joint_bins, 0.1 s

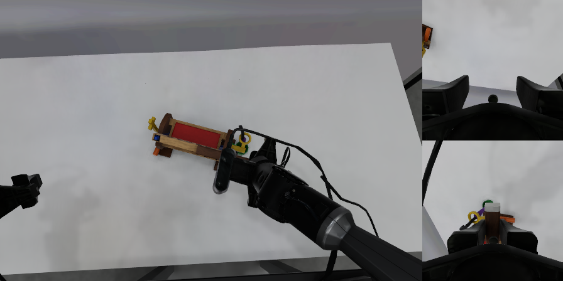R joints 37 104 -62 -22 40 -17, 314 -84 167, 40 -1 -92, -88 28 -39, 21. L joints 12 63 -48 0 49 0, 263 367 283, 49 9 -87, -22 97 -3, 65. Camera 177 18 774, 31 -1 -95, -3 -100 0

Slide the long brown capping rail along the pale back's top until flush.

128 129 127 128 128 128 19 128 128 128 128 128 128 166
